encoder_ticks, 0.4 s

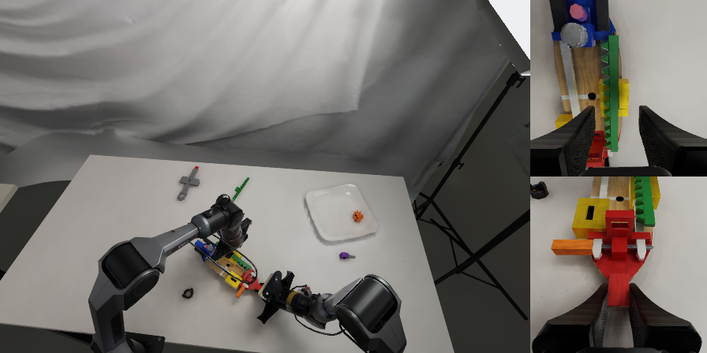R joints 44 107 -21 -18 -42 2, 213 -25 22, 38 67 -64, 87 -49 1, 18. L joints -36 113 -82 1 65 -97, 306 74 90, 2 1 -100, 85 -52 1, 42. Camera -70 -37 919, 64 3 -77, 9 -100 3
2553,3267,1806,1838,1569,2075,18,1635,3331,1110,2065,2783,945,42

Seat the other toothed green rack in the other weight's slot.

2553,3267,1806,1838,1569,2076,4,1680,3361,1046,2059,2749,1193,56
